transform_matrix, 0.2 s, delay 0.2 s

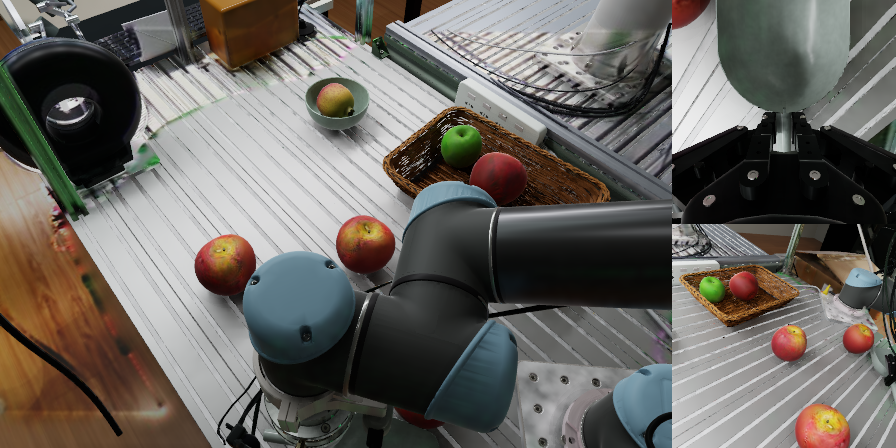R 254 300 27, -1 -1 -100, -64 77 0, 17. Camera 121 391 712, 46 -39 -80, -64 -77 1
matrix: -0.765 -0.644 -0.015 0.254 -0.644 0.765 -0.015 0.300 0.021 -0.002 -1.000 0.027; gripper: 0.017

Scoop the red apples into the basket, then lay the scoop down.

matrix: -0.638 -0.770 -0.011 0.261 -0.770 0.638 -0.016 0.270 0.019 -0.002 -1.000 0.027; gripper: 0.000
